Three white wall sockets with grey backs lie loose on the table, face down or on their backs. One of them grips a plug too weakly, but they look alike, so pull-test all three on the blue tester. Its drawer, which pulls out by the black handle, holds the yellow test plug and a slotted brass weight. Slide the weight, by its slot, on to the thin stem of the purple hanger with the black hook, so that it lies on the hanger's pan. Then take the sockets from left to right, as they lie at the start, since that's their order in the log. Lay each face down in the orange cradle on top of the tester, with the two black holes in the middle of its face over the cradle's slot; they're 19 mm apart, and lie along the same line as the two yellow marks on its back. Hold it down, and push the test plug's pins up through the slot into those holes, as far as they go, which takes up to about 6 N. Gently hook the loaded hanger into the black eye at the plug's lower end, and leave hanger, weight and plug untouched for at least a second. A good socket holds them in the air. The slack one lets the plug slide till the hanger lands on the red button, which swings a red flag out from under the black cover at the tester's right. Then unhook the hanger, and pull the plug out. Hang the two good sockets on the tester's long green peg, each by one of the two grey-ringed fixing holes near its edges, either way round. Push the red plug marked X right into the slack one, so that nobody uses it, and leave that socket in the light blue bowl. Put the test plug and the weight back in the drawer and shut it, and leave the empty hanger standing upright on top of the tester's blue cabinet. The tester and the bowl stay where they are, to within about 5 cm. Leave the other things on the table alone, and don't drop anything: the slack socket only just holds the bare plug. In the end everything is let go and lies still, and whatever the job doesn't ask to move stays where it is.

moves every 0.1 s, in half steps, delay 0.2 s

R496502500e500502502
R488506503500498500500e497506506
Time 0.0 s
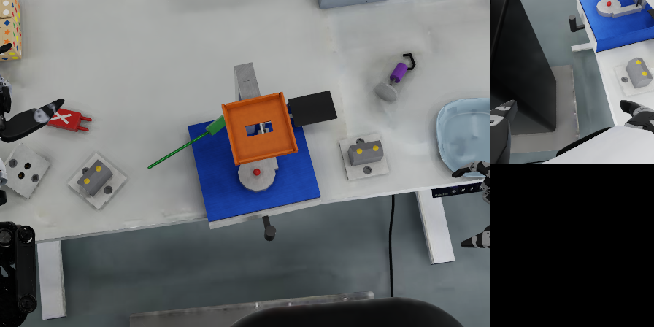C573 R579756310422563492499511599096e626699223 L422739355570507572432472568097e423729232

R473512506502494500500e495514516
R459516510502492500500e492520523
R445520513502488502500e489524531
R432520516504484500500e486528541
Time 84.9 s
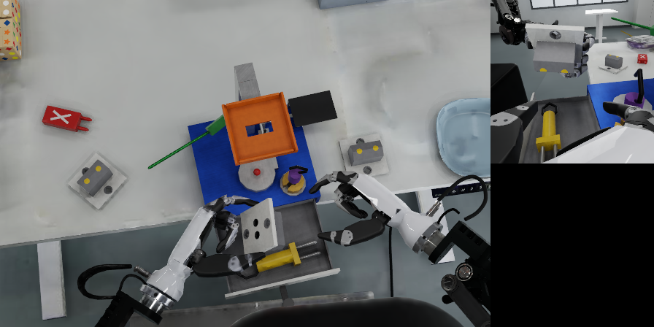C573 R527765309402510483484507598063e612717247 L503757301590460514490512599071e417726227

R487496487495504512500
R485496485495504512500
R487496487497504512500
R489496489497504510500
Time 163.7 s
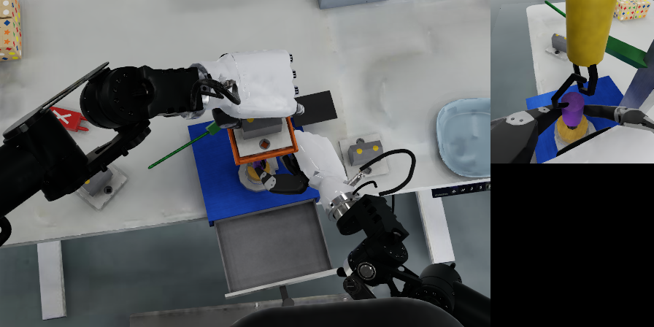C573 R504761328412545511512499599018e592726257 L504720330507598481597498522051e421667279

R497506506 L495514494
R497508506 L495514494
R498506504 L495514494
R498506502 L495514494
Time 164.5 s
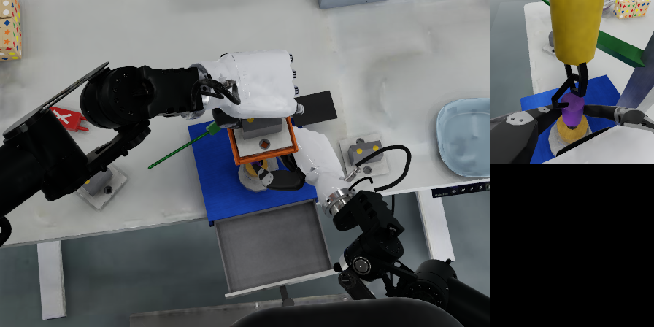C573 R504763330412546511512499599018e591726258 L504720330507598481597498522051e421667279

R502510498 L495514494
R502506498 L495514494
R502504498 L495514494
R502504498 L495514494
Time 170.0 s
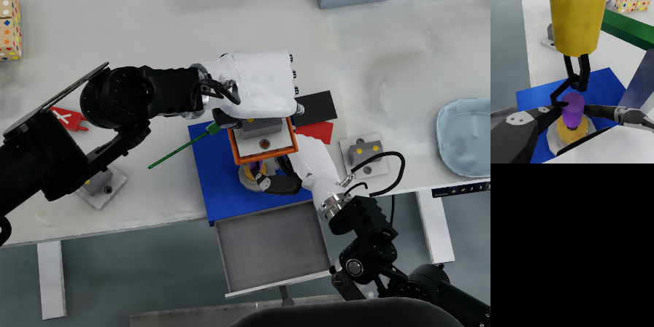C573 R503769330412546511512499599018e589728257 L504720330507598481597498522051e421667279

R508478495 L495514494
R511484487 L495514494
R514492479 L495514494
R514498475e523494492 L495514494
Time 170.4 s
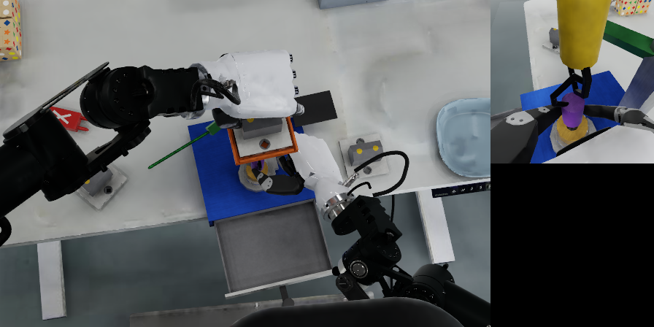C573 R504765329412546511512499599018e591727256 L504720330507598481597498522051e421667279

R521500484e525492492 L495514494
R530498497504500500490 L495514494
R532496499 L495514494
R532498499502498500490 L495514494
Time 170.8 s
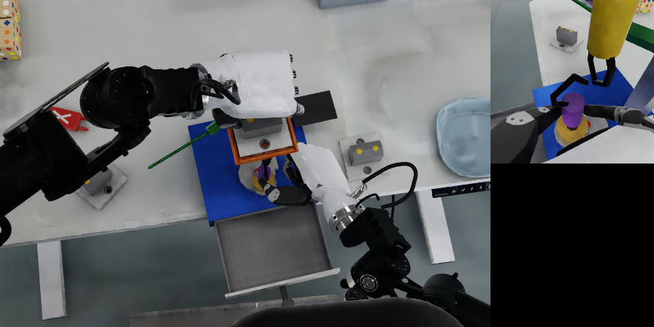C573 R507765324412546511512498599018e595726254 L504720330507598481597498522051e421667279

R528496498 L495514494
R522498500502500500490 L495514494
R518502502 L495514494
R518504504 L495514494
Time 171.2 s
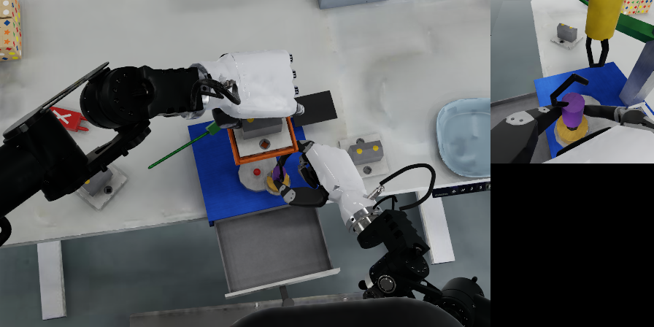C573 R512765324411545511511497599018e599724252 L504720330507598481597498522051e421667279

R520506506 L495514494
R518504504 L495514494
R518504504498502498490 L495514494
R516504503 L495514494
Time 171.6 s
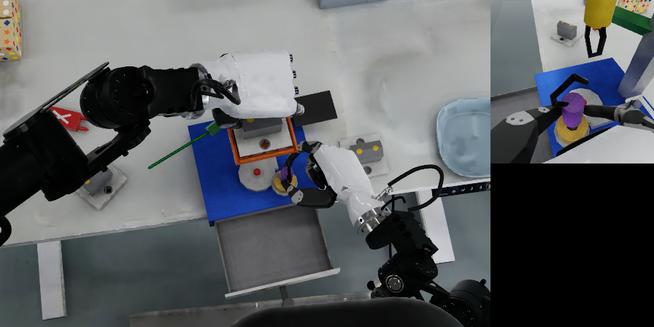C573 R515766324411545511511497599018e601724251 L504720330507598481597498522051e421667279

R512500505 L495514494
R510500503 L495514494
R512502503 L495514494
R512504503 L495514494
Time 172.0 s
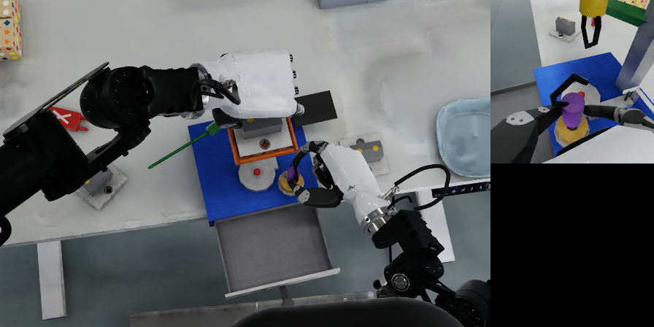C573 R518766324412545511511497599018e602723251 L504720330507598481597498522051e421667279

R512502503 L495514494
R512502503 L495514494
R512502503 L495514494
R512504503 L495514494
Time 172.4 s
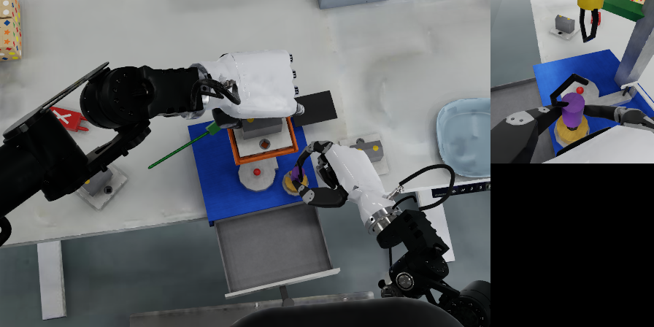C573 R520767325412545511511497599018e603723250 L504720330507598481597498522051e421667279

R510502503498502500490 L495514494
R510502503 L495514494
R510500503 L495514494
R508500503 L495514494
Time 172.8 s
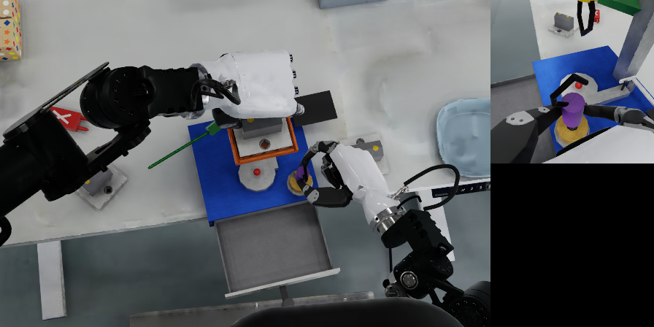C573 R521768325412546511512499599018e604722250 L504720330507598481597498522051e421667279

R506500503 L495514494
R504500502 L495514494
L495514494
L495514494
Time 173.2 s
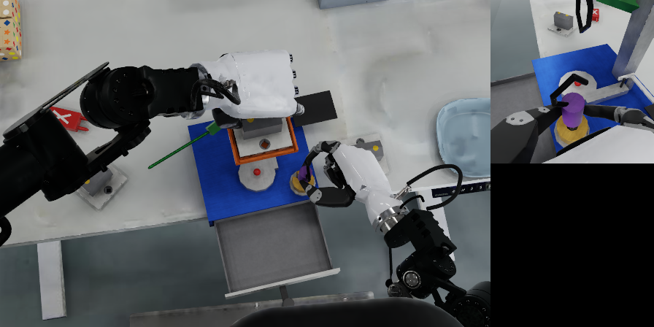C573 R522768325412546511512499599018e604722250 L504720330507598481597498522051e421667279

L495514494
L495514494
L495514494
L495514494
L495514494
L495514494
L495514494
L495514494
L495514494
R500504500 L495514494
R500508500 L495514494
R498510500 L495514494
R496508498 L495514494
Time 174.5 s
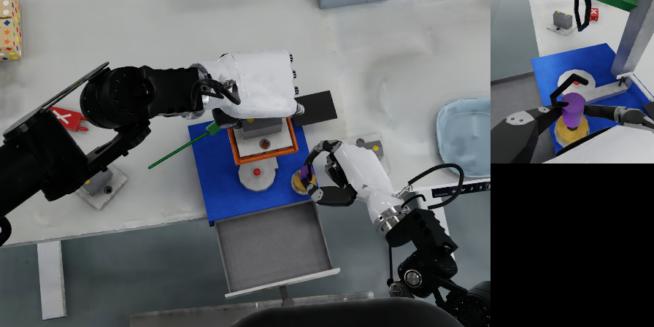C573 R523768325412546512512498599018e604722250 L504720330507598481597498522051e421667279

R496508498500498502490 L495514494
R498508498 L495514494
R498510498 L495514494
R496508498 L495514494
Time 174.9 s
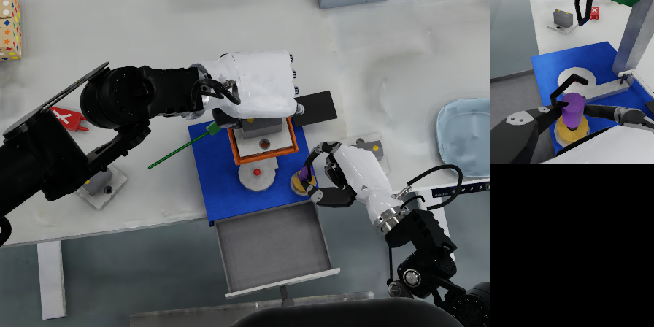C573 R523770325412545511512498599018e604723250 L504720330507598481597498522051e421667279

R496504498 L495514494
L495514494
L495514494
L495514494
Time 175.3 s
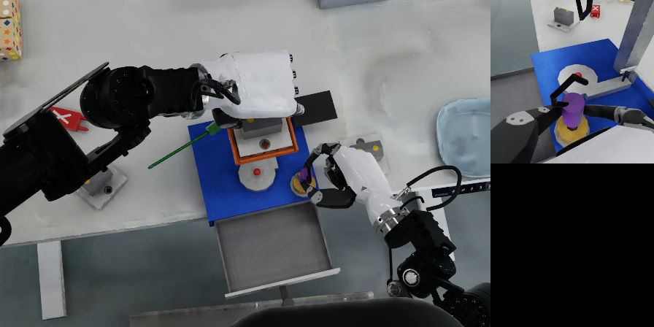C573 R523771325411545511511499599018e603723249 L504720330507598481597498522051e421667279

L495514494
L495514494
L495514494
L495514494
L495514494
L495514494
L495514494
L495514494
L495514494
R500500500500500500523 L495514494
R500500500500500500523 L495514494
R500500500500500500515 L495514494
R500502500500500500505 L495514494
L495514494
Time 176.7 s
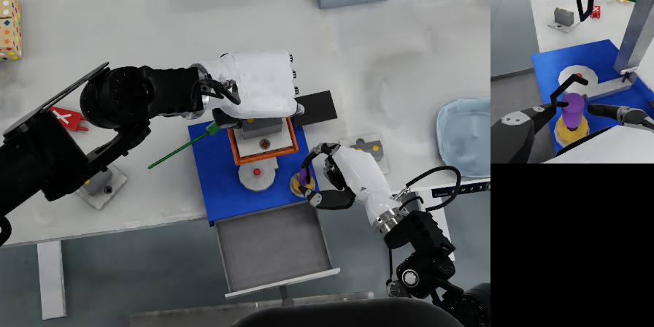C573 R522771325411545511511498599030e603723249 L504720330507598481597498522051e421667279

L495514494
L495514494
R514498499 L495514494
R524496498 L495514494
R532494499 L495514494
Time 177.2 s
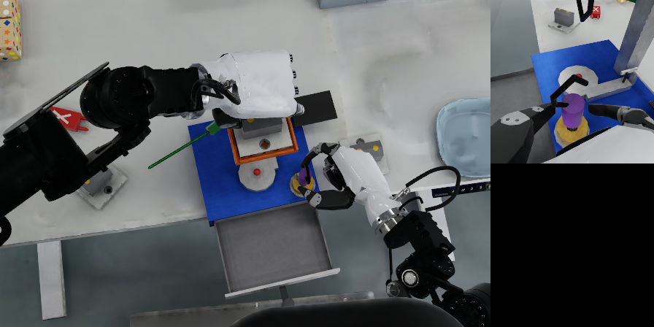C573 R523771325411545511511498599031e604723249 L504720330507598481597498522051e421667279

R530494497 L495514494
R526486498498496502500 L495514494
R520478500497492506500 L495514494
R520474504499492506500 L495514494
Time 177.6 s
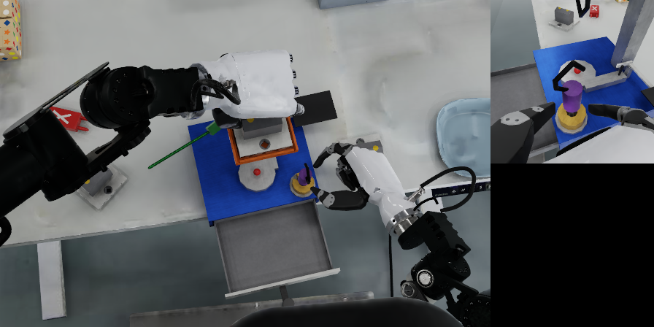C573 R528769324411544509510500599031e608720248 L504720330507598481597498522051e421667279

R518474504502492504500 L495514494
R518472504502492504500 L495514494
R514476505500492504500 L495514494
R506476505499494506505 L495514494
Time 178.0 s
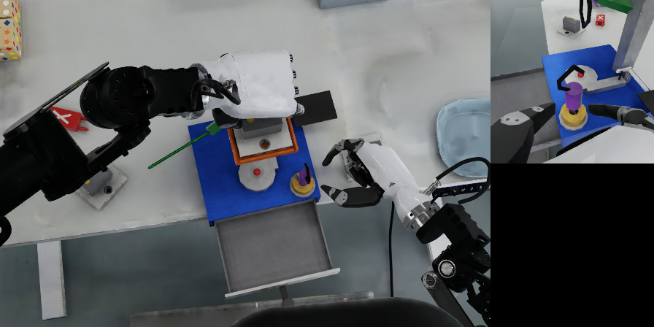C573 R531765324409541505505500600031e611717248 L504720330507598481597498522051e421667279

R497472506501494508505 L495514494
R494470505501492508500 L495514494
R493468507501492508500 L495514494
R495468508499494508500 L495514494
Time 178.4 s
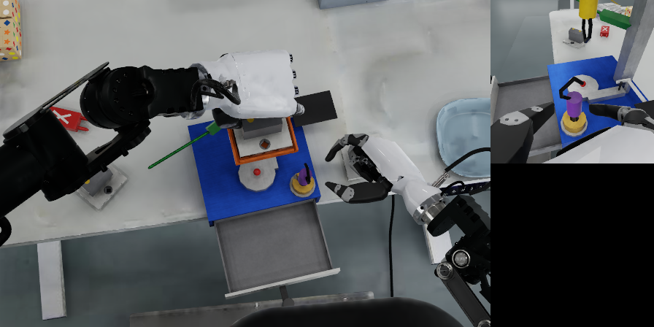C573 R531760324406535499499501600033e613715248 L504720330507598481597498522051e421667279

R494468505499494508500 L495514494
R494476503501494506500 L495514494
R487482507501494506500 L495514494
R483484509499494506500 L495514494
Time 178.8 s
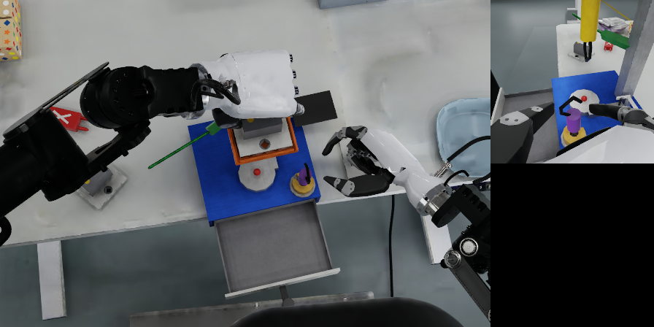C573 R530754325405530495495501600033e613714250 L504720330507598481597498522051e421667279

R475478510501494508500 L495514494
R475478510501494508500 L495514494
R473480510501494508500 L495514494
R475480512501494508500 L495514494
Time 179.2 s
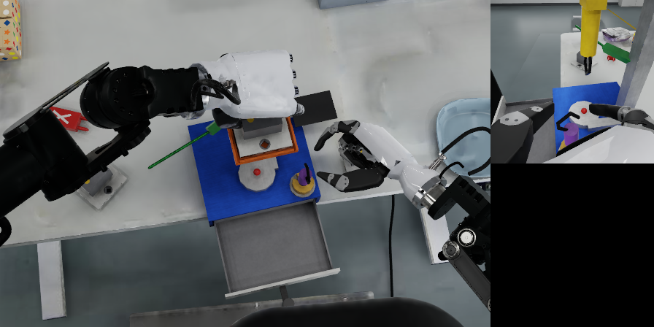C573 R526752326404526491491501600033e612714252 L504720330507598481597498522051e421667279

R473480510499494510500 L495514494
R475484510499494508500 L495514494
R479488510502494504500 L495514494
R481492510502494504500 L495514494
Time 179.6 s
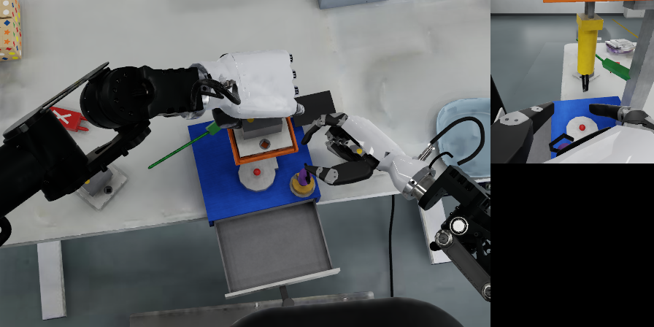C573 R522749328403521487487501599033e609716255 L504720330507598481597498522051e421667279

R481494506500494504500 L495514494
R483494507 L495514494
R485494507500496502500 L495514494
R488496505 L495514494
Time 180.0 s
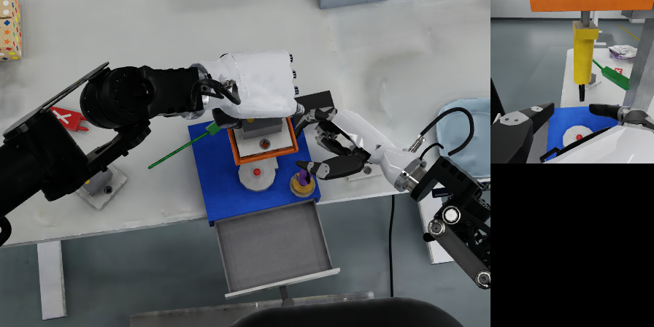C573 R518748329403518484483501599033e606716257 L504720330507598481597498522051e421667279

R488494505502496502500 L495514494
R488494505 L495514494
R490496505500496502500 L495514494
R490496503 L495514494
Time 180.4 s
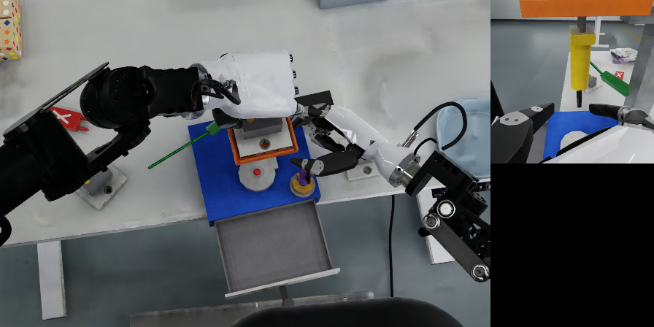C573 R516748330403517482481500598033e605717259 L504720330507598481597498522051e421667279

R490496505500498502500 L495514494
R490496505 L495514494
R490496503500496502500 L495514494
R490494503 L495514494
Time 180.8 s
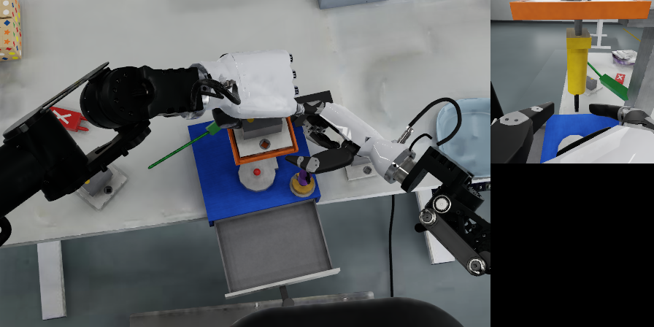C573 R514748331403516480480501598033e603717260 L504720330507598481597498522051e421667279

R490494505500498504500 L495514494
R488496505500498504500 L495514494
R490496503 L495514494
R494496501 L495514494
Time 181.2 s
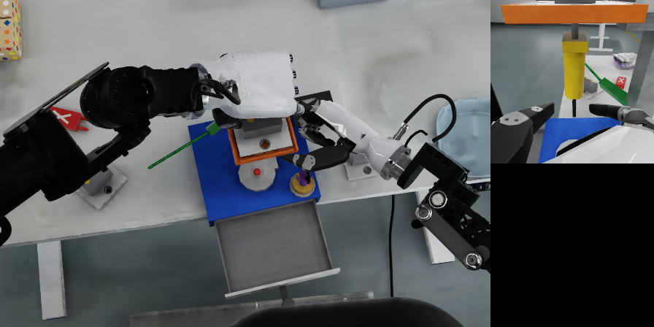C573 R512747331403514478478501598034e602717262 L504720330507598481597498522051e421667279

R496496502 L495514494
L495514494
L495514494
L495514494
L495514494
L495514494
L495514494
L495514494
L495514494
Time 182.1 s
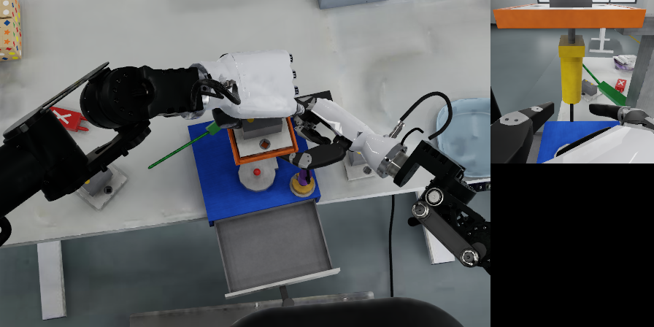C573 R511747332403514478478500598034e601718262 L504720330507598481597498522051e421667279

L495514494
L495514494
L495514494
R490498497500498500500 L495514494
R480496494 L495514494
R476492494 L495514494
R478492494 L495514494
R480492496 L495514494
R480492496 L495514494
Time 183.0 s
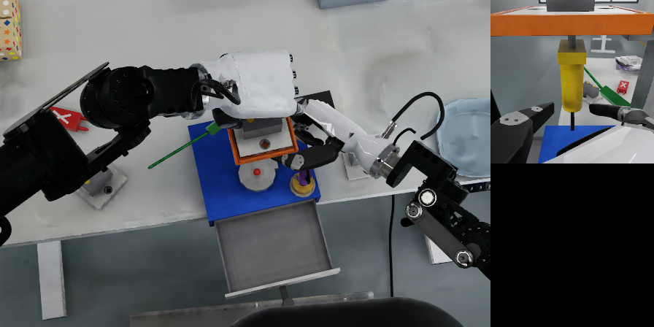C573 R508746331404514477477501597034e600718263 L504720330507598481597498522051e421667279

R482492496 L495514494
R490496497 L495514494
R496498500 L495514494
L495514494
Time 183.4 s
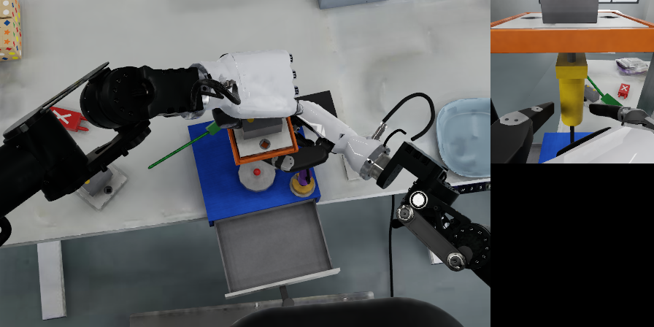C573 R505745330404514477477501597034e598718263 L504720330507598481597498522051e421667279

R500498500502500500471 L495514494
R500498500502500500471 L495514494
R500498500502500500488 L495514494
R500498500500500500491 L495514494
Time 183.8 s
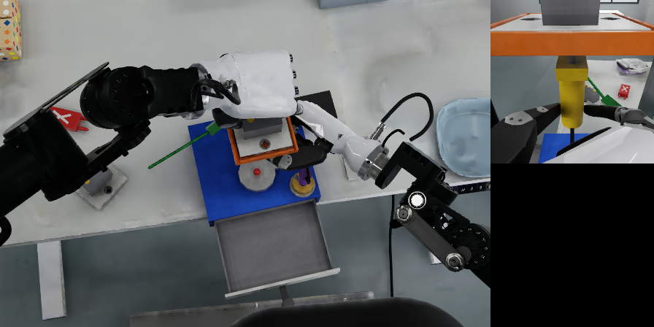C573 R504745330404514477477500597021e598719263 L504720330507598481597498522051e421667279

R500498500500500500491 L495514494
R500500500500500500491 L495514494
R502504498 L495514494
R502510498 L495514494
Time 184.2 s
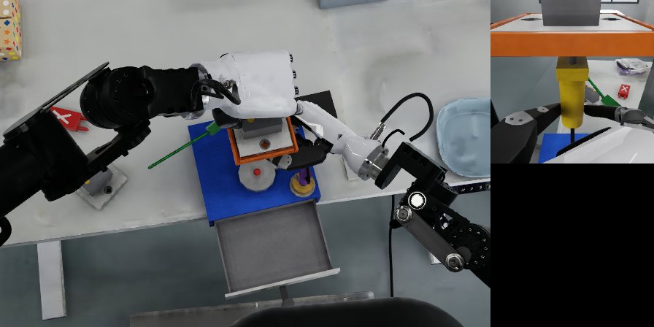C573 R504745330404514477477500597021e598719263 L504720330507598481597498522051e421667279

R502510498 L495514494
R500512498 L495514494
R500514498 L495514494
R500516498 L495514494
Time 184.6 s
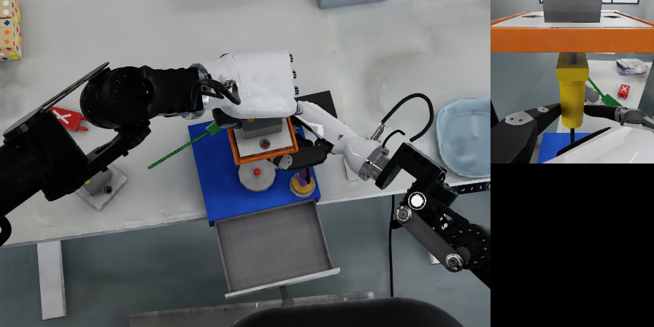C573 R505745330404514477477500597021e598719263 L504720330507598481597498522051e421667279

R500514498 L495514494
R500514498 L495514494
R500514498 L495514494
R500514498 L495514494
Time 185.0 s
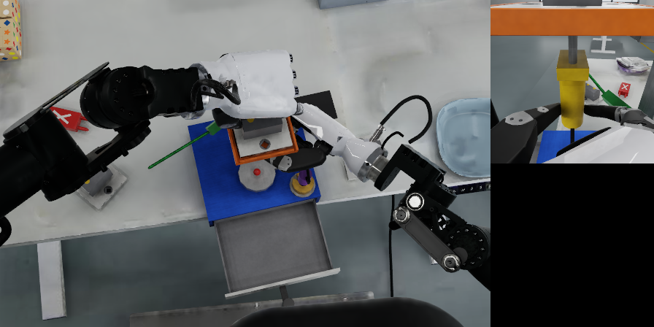C573 R505747330404514477477500597021e597719263 L504720330507598481597498522051e421667279

R500512498 L495514494
R500510498 L495514494
R500510498 L495514494
R500512498 L495514494
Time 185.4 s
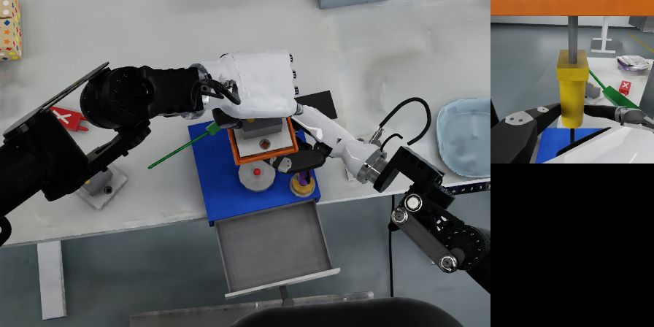C573 R505749330404514477477500597021e597720263 L504720330507598481597498522051e421667279

R500514500 L495514494
R500514500 L495514494
R500508498 L495514494
R500504498 L495514494
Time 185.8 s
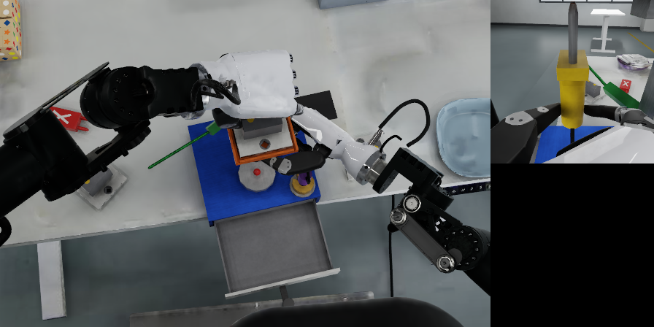C573 R505751330404514477477500597021e596720263 L504720330507598481597498522051e421667279

L495514494
R500504498 L495514494
R502504498 L495514494
R502504498 L495514494
L495514494
L495514494
L495514494
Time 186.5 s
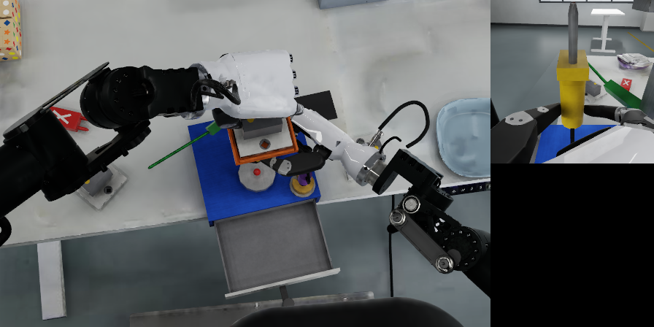C573 R505752330404514477477500597021e596719263 L504720330507598481597498522051e421667279

L495514494
L495514494
L495514494
L495514494
L495514494
R517512510505498488490e505490508 L495514494
R569540538513492461490e522464528 L495514494
R642558579522488430490e540430548 L495514494
R707544612526494414490e548408550 L495514494
R727518616521504418490e545408540 L495514494
R669488585515506445490e530434523 L495514494
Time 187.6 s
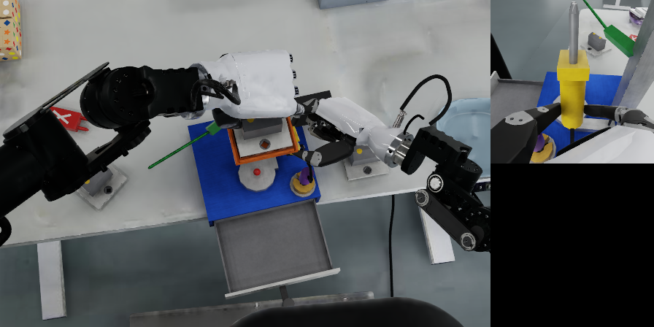C573 R523762338417548473469500595021e601712268 L504720330507598481597498522051e421667279

R575480541506504478490e513468511 L495514494
R515488511 L495514494
R498496502 L495514494
R500496504 L495514494
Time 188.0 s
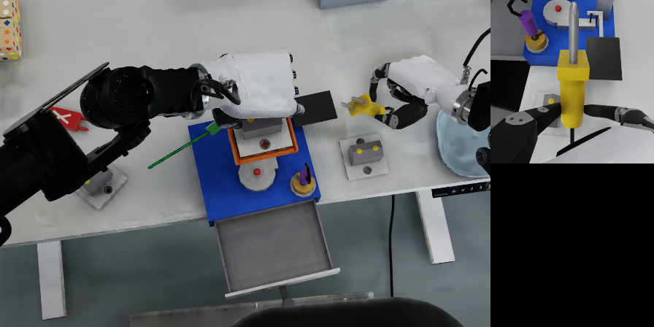C573 R550763350436574479472503596021e606701273 L504720330507598481597498522051e421667279

R500496504 L495514494
R500498502 L495514494
R498498500 L495514494
L495514494
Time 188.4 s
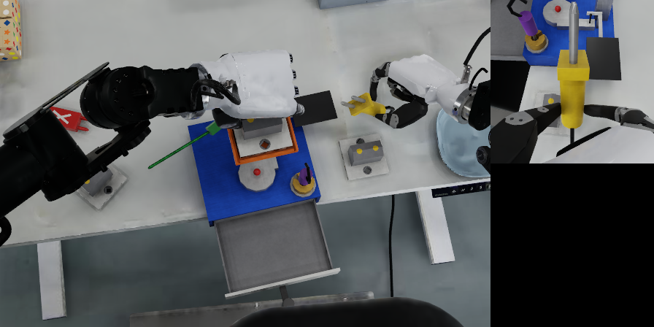C573 R551762351436574479472503596021e606701273 L504720330507598481597498522051e421667279

L495514494
L495514494
L495514494
L495514494
L495514494
L495514494
R508518505503500490490e494502503 L495514494
R529560517505502466490e479506514 L495514494
R551596533511502443490e458512526 L495514494
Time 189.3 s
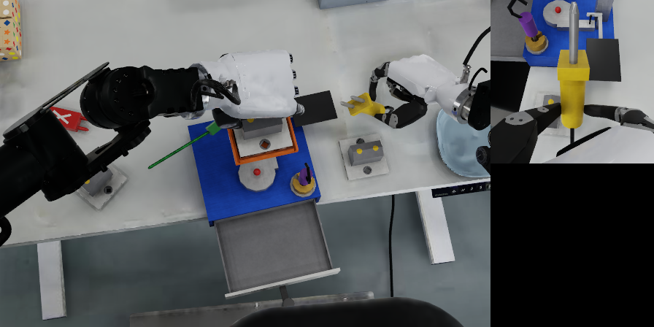C573 R551764351438576480472503596020e605701274 L504720330507598481597498522051e421667279

R562596548518500429490e443514533 L495514494
R561568558524496428490e437512533 L495514494
R545532558525492438490e443508527 L495514494
R520506542519494462490e460504517 L495514494
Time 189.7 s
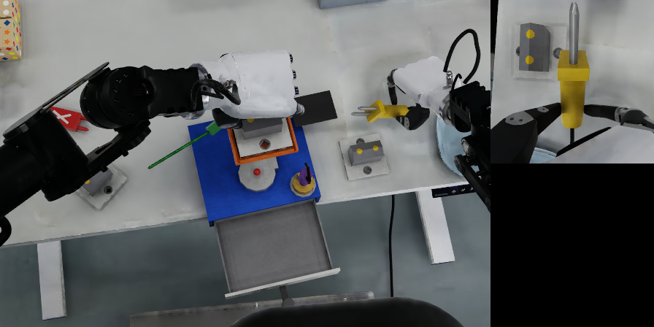C573 R565781358476596489475505597020e599703277 L504720330507598481597498522051e421667279

R500498520509496485490e483500509 L495514494
R497498506 L495514494
L495514494
L495514494
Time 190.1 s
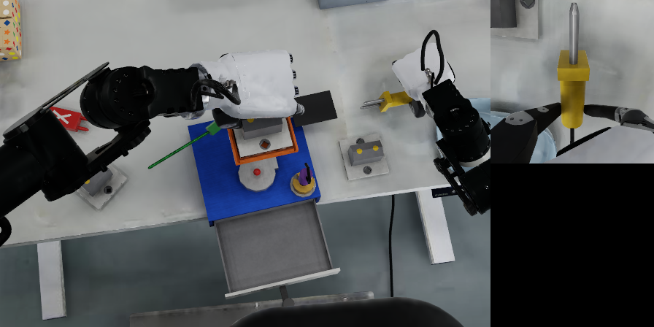C573 R569783365500600499472501596020e592703281 L504720330507598481597498522051e421667279

L495514494
L495514494
L495514494
L495514494
L495514494
L495514494
L495514494
L495514494
L495514494
L495514494
R502504500500500498490 L495514494
R504508498502500496490 L495514494
R506508499503500494490 L495514494
R506510497501502492490 L495514494
